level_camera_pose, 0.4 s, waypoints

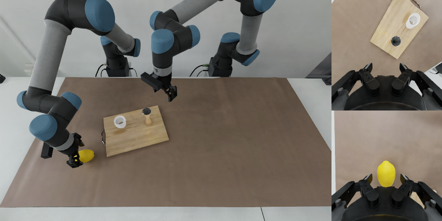R -397 743 247, 0 100 0, -22 0 98, 85. L -9 582 481, 0 100 0, -76 0 65, 85. Camera 804, 1 83 56, 100 -1 0
R401686312500600500478500598085 L498645370500600500424500565085

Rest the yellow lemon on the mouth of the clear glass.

R401692312500600500478500598085
